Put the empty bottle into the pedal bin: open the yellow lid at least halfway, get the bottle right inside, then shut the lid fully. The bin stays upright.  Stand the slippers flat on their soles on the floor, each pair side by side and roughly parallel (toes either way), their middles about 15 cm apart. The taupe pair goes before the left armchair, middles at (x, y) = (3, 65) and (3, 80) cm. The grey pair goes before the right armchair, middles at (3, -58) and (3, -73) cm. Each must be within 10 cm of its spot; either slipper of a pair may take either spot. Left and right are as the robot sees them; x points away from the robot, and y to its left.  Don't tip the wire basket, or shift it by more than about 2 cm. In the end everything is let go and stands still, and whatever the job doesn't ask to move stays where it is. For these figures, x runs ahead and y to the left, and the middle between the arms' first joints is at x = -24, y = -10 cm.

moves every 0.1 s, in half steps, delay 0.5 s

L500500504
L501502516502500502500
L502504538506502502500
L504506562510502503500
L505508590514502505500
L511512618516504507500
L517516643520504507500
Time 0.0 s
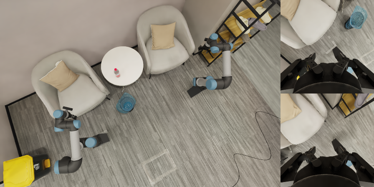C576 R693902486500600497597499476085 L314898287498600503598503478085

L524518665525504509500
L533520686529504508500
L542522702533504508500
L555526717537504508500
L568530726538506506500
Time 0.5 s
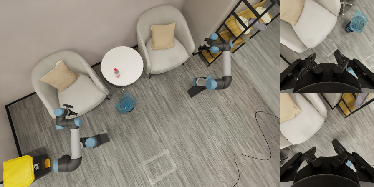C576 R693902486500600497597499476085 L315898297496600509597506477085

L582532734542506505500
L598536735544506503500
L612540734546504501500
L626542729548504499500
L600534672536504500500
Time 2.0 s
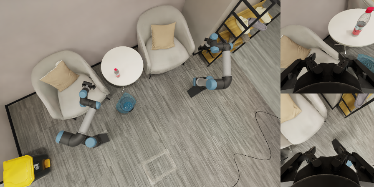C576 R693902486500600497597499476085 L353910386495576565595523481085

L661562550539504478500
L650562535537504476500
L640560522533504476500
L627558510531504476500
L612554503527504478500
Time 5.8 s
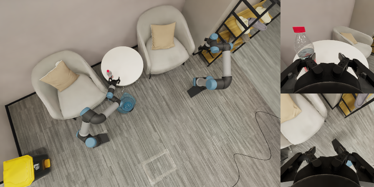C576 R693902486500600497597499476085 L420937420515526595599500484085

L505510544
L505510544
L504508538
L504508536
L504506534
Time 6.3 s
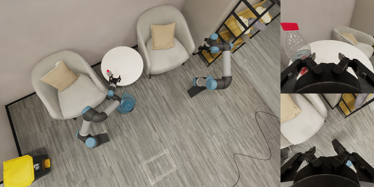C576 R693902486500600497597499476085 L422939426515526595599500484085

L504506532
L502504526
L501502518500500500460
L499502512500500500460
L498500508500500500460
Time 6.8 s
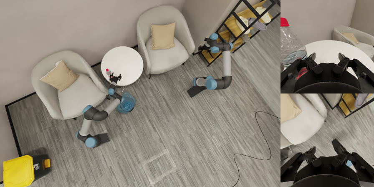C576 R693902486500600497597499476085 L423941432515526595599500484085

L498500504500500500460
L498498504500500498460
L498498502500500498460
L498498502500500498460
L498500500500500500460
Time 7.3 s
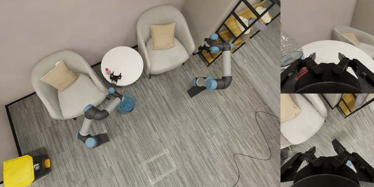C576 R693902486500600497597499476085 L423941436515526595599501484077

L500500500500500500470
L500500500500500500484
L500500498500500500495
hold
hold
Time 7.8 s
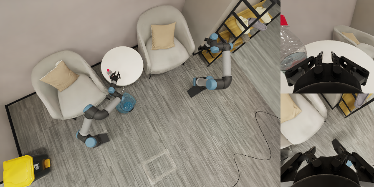C576 R693902486500600497597499476085 L423941436515526595599500484023

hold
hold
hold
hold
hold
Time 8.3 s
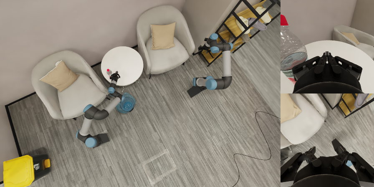C576 R693902486500600497597499476085 L423941436515526595599500484001

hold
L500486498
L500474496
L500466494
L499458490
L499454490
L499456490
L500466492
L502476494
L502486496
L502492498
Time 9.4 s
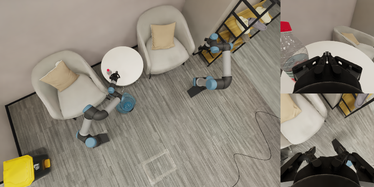C576 R693902486500600497597499476085 L423938435515526595599500484001

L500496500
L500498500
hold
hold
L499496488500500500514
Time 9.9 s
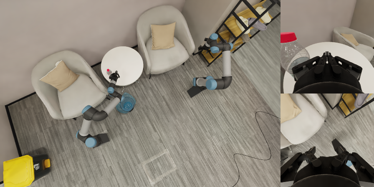C576 R693902486500600497597499476085 L423934434515526595599500484001

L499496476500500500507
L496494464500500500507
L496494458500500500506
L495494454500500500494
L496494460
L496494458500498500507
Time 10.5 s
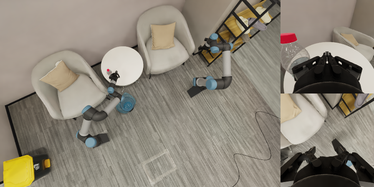C576 R693902486500600497597499476085 L423933434515526595599500484001

L496494458500498500508
L493494454500498500508
L493494452502500500508
L493494452
L494496458
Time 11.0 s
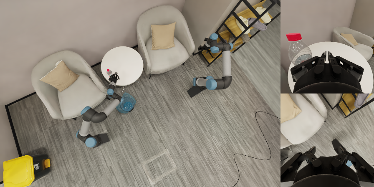C576 R693902486500600497597499476085 L422932428515526595599500484008

L490496461500496500516
L486496461500494500516
L482496459500490500516
L479498457500490500515
L480498461500490500500
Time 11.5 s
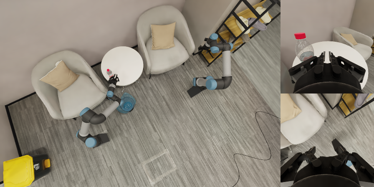C576 R693902486500600497597499476085 L421931421515526595599500485015

L474500467500486500518
L471502476500482500518
L467502482500478500518
L467504486500478500517
L467504488500478500521
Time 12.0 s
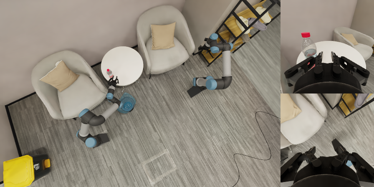C576 R693902486500600497597499476085 L419931415512526596599500488031

L469506492500480500518
L470506494500482500518
L474506494500484500517
L476504495500484500500
L478504495500486500500
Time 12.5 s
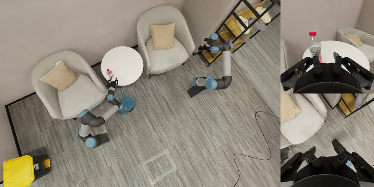C576 R693902486500600497597499476085 L415931411503526596600500497049

L482504497500488500500
L484504497500490500518
L484504497500490500518
L486504497500492500518
L486504497500492500517
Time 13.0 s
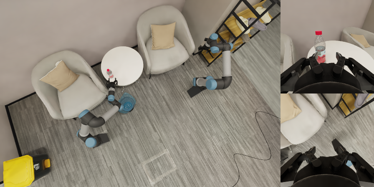C576 R693902486500600497597499476085 L411931410494526596600500507067

L488504497500492500500
L490504499500492500500
L490502499500494500500
L492502498500494500500
L492504498
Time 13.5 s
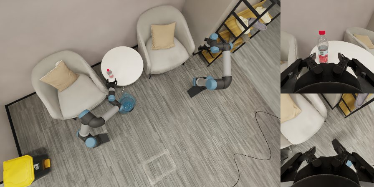C576 R693902486500600497597499476085 L408932410488526596599500512083

L492504498500494500500
L492504498
L492504498500494500500
L492504498
L492504498500494500500
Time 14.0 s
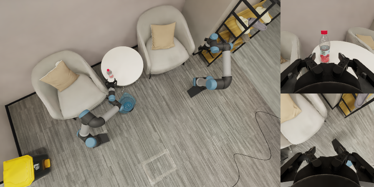C576 R693902486500600497597499476085 L406932410485526595599500516085

L492504498
L492504498500494500500
L494504500
L496504500
L498504500
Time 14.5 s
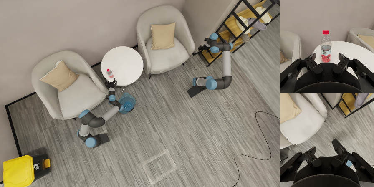C576 R693902486500600497597499476085 L405932409482526595598500518085

hold
hold
L502504502
L502504502
hold
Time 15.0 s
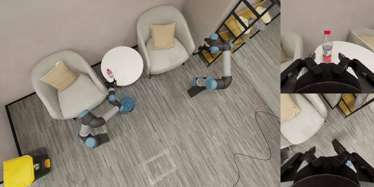C576 R693902486500600497597499476085 L404932409480526594598500521085

hold
hold
hold
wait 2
L497504510
L495508520
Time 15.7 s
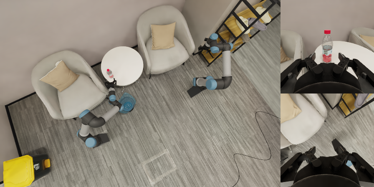C576 R693902486500600497597499476085 L404933409480526594598500521085

L492512531
L490514539
L490512535
L490512537
L488514539
L488514541
L487516545
L488514537
L488514539
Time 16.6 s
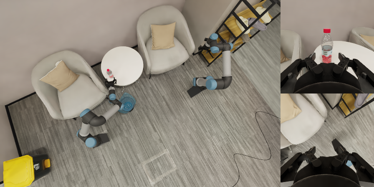C576 R693902486500600497597499476085 L403934414480526594598500521085

L488516539
L488516541
L489518543
L490514537
L490514537
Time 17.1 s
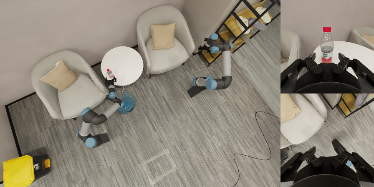C576 R693902486500600497597499476085 L402936419480526594598500521085

L488514537
L488512537
L488512537
L488510537
L490510535
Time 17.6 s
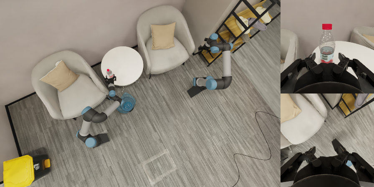C576 R693902486500600497597499476085 L401939425480526594598500521085

L491508525500500502460
L493506516500500502460
L494504508500500502460
L496502504500500500460
L496500502500500500460
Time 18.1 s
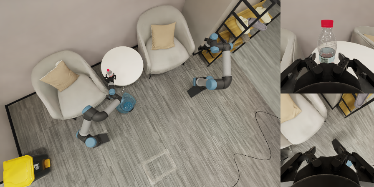C576 R693902486500600497597499476085 L400940431480526594598500521085

L496500502500500500460
L498500500500500500460
L498500500500500500460
hold
hold
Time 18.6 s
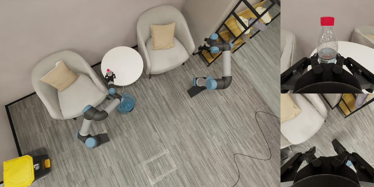C576 R693902486500600497597499476085 L399941433480526594598500521060

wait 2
L502488496
L502478494
L502468492
L503458490
L503452488
L503452488
L503460490
L504470494
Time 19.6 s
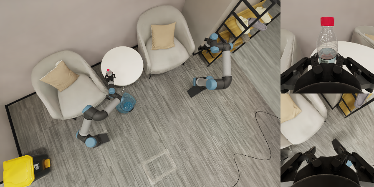C576 R693902486500600497597499476085 L399941433480526594598500521059

L504480496
L502486496
L502490498
L502490498
L502492498
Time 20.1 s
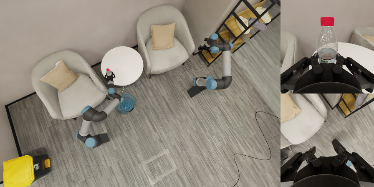C576 R693902486500600497597499476085 L399935432480526594598500521059

L502494498
hold
hold
hold
hold
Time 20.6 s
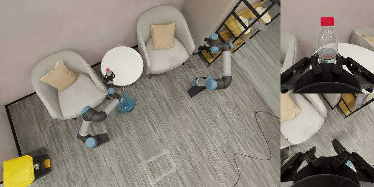C576 R693902486500600497597499476085 L399934432480526594598500521059

hold
L490496493498502502490
L464482474494504504490
L426462442488508509490
L384444401483510511490
L347436357477514513490
L323440318473516516490
L357458348477514513490
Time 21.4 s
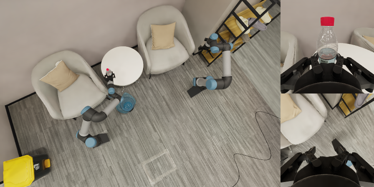C576 R693902486500600497597499476085 L399933431480526594598500521059

L356472328477514511490
L365488324477514511490
L373500323479514509490
L397506350482512507490
L430508394488508505490
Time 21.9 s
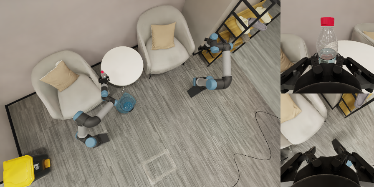C576 R693902486500600497597499476085 L382925416483534593599507515059

L458506436492504502490
L478504467
L489502485
L494502494
L496502498
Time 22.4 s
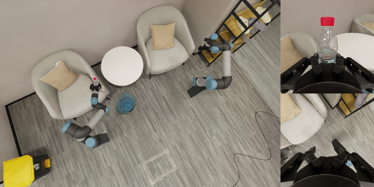C576 R693902486500600497597499476085 L363922390488543589599514507059

hold
hold
hold
L484502497
L437510488498492500490
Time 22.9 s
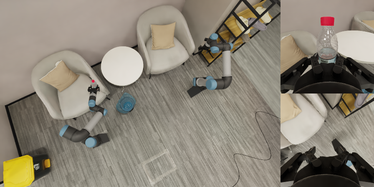C576 R693902486500600497597499476085 L359923384489545588599515505059

L368522468494482498490
L286534439490470499490
L209548399486456495490
L254540408488464497490
L216550369486456493490
L291538394490466495490
L248550345488456493490
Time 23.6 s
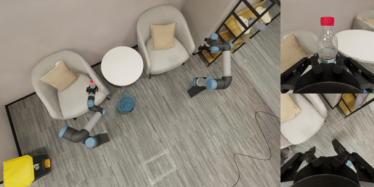C576 R693902486500600497597499476085 L351924383486546587599515508059

L310540375492466494490
L267554318487456491490
L323542354492466492490
L289554294489454489490
L342542337491464490490
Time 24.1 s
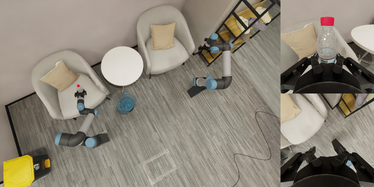C576 R693902486500600497597499476085 L312931368470553579595514527059

L318554278489454487490
L367542328493464490490
L354554274491456487490
L395542326493466490490
L391552282493458486490
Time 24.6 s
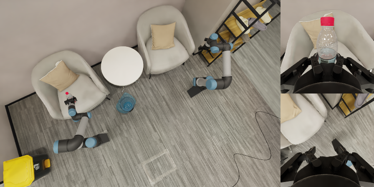C576 R693902486500600497597499476085 L281938344457558569588513545059

L397556260493454484490
L422546302495464488490
L434546300497462486490
L453542320497468488490
L467534354497474490490
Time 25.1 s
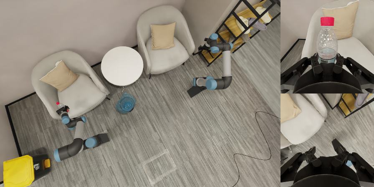C576 R693902486500600497597499476085 L258945314447564556578510562059

L480524397500482494490
L488514439500488496490
L494508468500494498490
L497504486
L500502494
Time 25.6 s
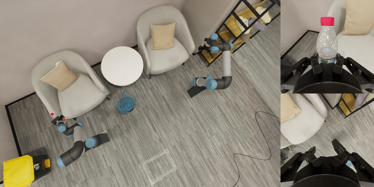C576 R693902486500600497597499476085 L246953284442569543565507576059

hold
hold
hold
hold
L490498497500496500490
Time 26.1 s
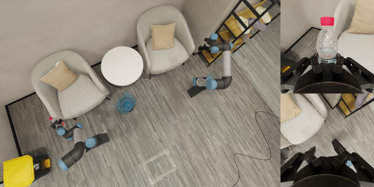C576 R693902486500600497597499476085 L244955274441571539560506580059

L465500480500490498490
L423502453500480498490
L375506415500468496490
L328514368500454496490
L289524314500442494490
L328522340500452496490
L313534293502446494490
L364526342502462496490
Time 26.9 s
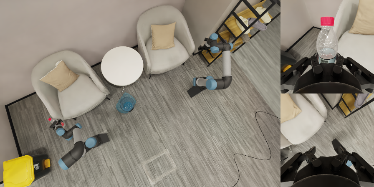C576 R693902486500600497597499476085 L240955271440571537557506582059

L345540283502452496490
L386532331502464496490
L368550261502452496490
L401540312502464498490
L392558240502454496490
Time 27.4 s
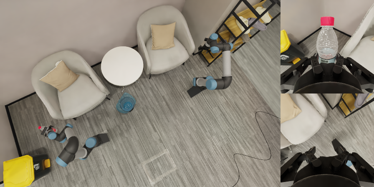C576 R693902486500600497597499476085 L214958248435573520534504594059

L422546296502464498490
L422564230502456496490
L443552291502466498490
L450568236502458496490
L466552298502468498490
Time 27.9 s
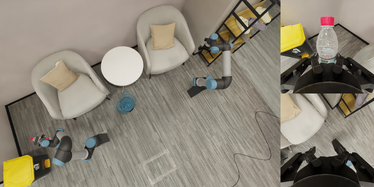C576 R693902486500600497597499476085 L195964218433574506513503599059

L477564257502464498490
L491570242504462498490
L496558292502470498490
L504556303502472498490
L509544349502478498490
